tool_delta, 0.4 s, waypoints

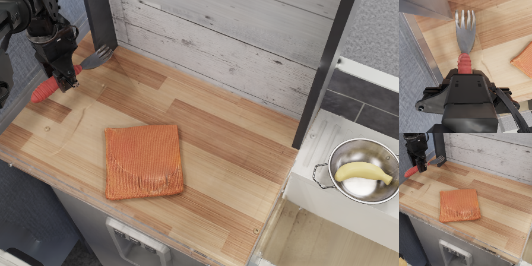R -201 547 423, -1 100 1, 69 1 -72, 21. Camera 604, 0 86 52, 100 0 0

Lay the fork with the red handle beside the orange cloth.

R524666495498498479479
